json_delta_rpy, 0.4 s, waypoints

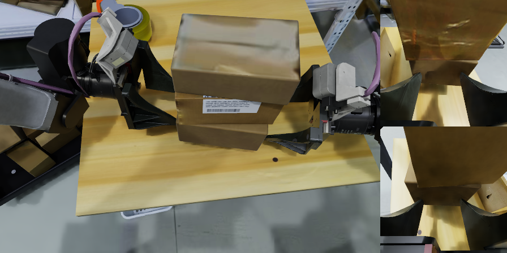R 280 -141 103, 16 97 -19, 97 -13 19, 69. L 303 24 116, -13 -99 -3, -99 12 12, 69. Camera 53 -16 528, 44 3 -90, 2 -100 -3

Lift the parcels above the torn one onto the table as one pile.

{"right": {"position": {"x": -26.2, "y": 3.5, "z": -38.7}, "rotation": {"roll": 3.7, "pitch": 1.4, "yaw": 2.8}}, "left": {"position": {"x": -16.3, "y": -14.7, "z": -51.0}, "rotation": {"roll": 0.0, "pitch": -1.7, "yaw": -2.9}}}
